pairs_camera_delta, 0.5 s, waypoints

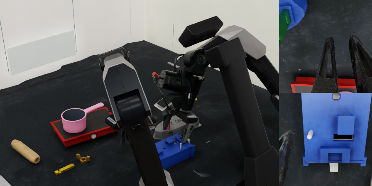R 111 125 1320, -28 92 28, -58 -40 71, 92. L -39 130 1186, 1 87 49, -81 30 -51, 19. Camera 843, 0 -87 -49

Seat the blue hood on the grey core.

R: position x=-20 y=+20 z=-6 rotation rx=-0.2 ry=-0.3 rz=+0.0 grip=+1 | L: position x=+0 y=+0 z=-2 rotation rx=+0.1 ry=-0.3 rz=+0.1 grip=+1
